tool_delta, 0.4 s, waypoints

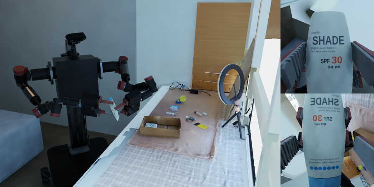R -163 543 1254, 99 15 -1, -14 91 39, 70. L -128 556 1229, -72 19 -66, 11 -91 -39, 52. Base. Head 28 46. Camera 843, 0 34 94, 100 0 0

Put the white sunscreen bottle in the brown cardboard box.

R500500512500500500500 L500500500500500500460 E500500
